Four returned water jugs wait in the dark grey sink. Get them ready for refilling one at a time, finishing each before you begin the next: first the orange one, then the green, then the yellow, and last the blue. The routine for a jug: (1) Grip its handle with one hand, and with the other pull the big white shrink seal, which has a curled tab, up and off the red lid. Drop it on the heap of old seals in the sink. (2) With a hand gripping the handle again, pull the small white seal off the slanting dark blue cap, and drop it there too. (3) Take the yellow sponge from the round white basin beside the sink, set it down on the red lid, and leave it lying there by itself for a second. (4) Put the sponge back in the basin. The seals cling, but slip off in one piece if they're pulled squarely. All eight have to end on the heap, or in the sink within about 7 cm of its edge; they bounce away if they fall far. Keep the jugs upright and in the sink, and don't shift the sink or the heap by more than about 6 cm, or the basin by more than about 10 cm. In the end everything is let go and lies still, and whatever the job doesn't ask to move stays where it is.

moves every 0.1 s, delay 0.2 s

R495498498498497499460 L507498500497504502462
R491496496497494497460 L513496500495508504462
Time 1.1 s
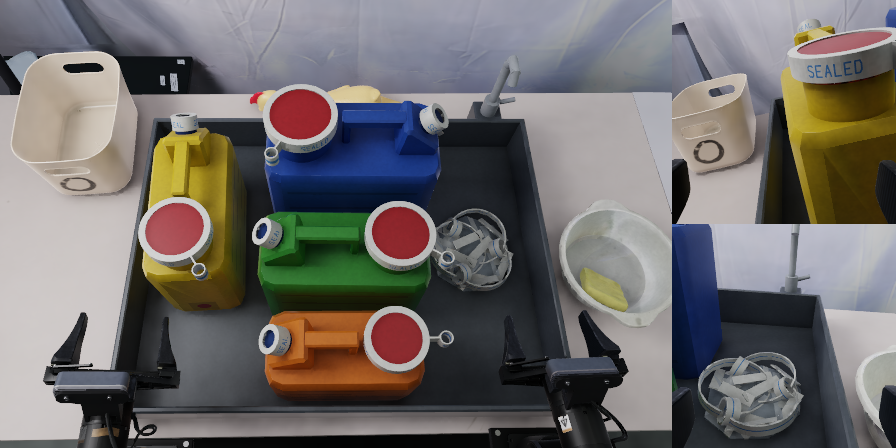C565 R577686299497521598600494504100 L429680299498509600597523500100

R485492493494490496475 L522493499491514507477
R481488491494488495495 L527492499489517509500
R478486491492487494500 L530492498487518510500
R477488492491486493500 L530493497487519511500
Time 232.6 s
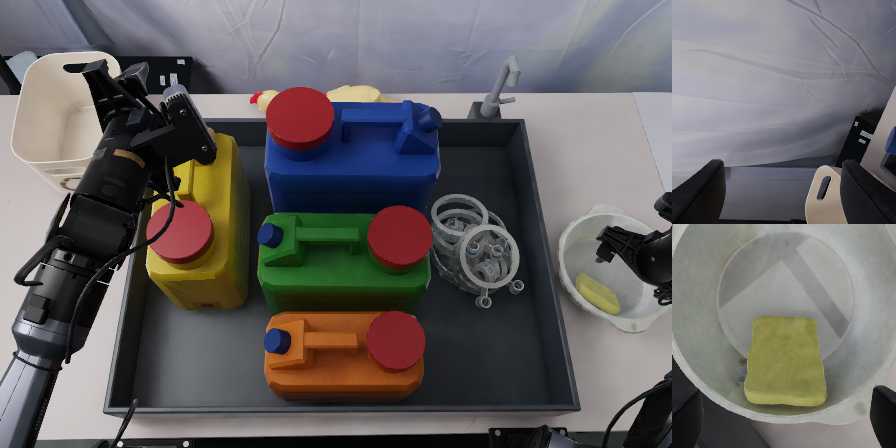C565 R617695318510598515579501439090 L447627353500533594527591468061

hold
hold
hold
hold
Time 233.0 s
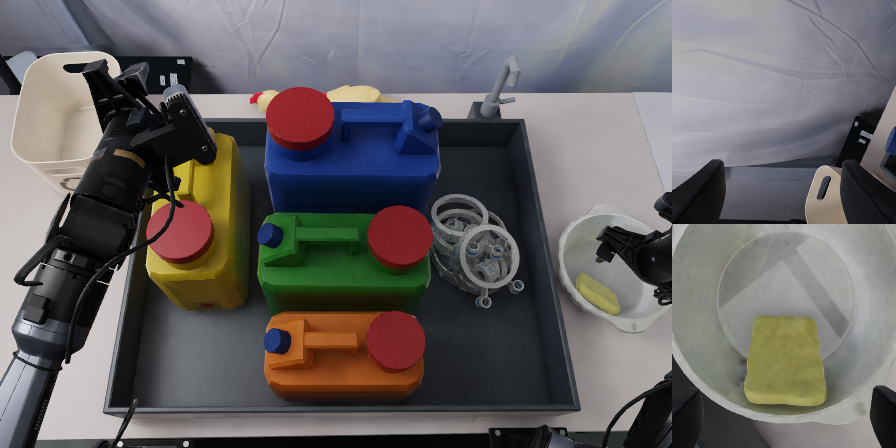C565 R617695318510598515579501439090 L447627353500533594527591468061

hold
hold
hold
hold
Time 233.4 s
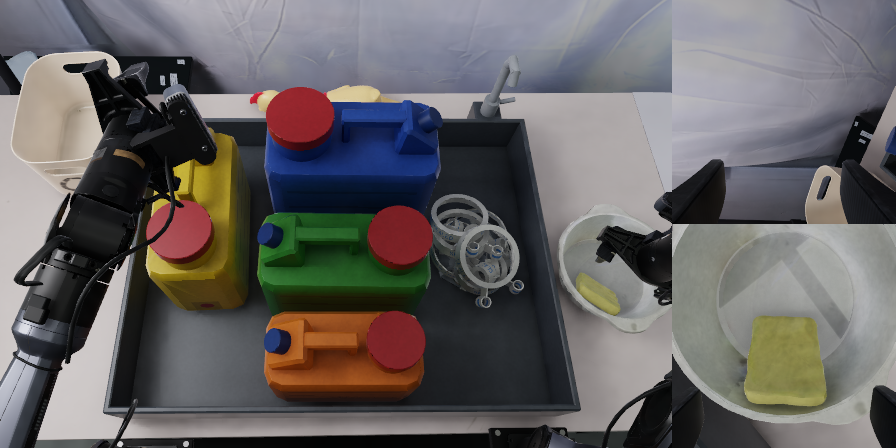C565 R617695318510598515579501439090 L447627353500533594527591468061

hold
hold
hold
hold
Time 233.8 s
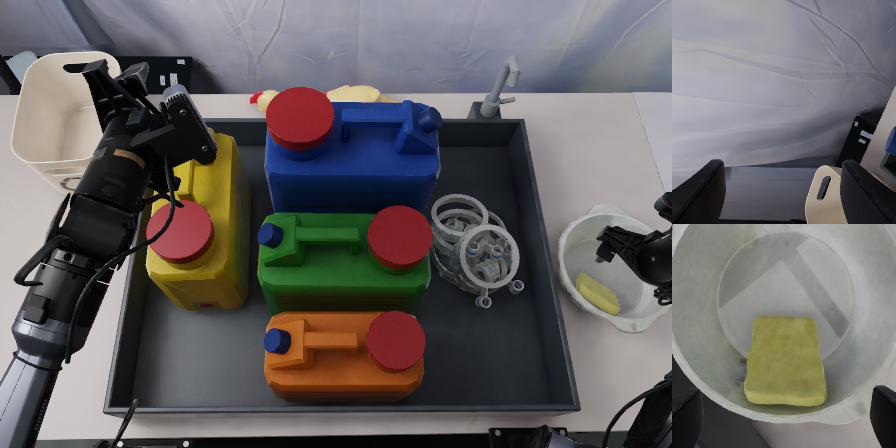C565 R617695318510598515579501439090 L447627353500533594527591468061

done
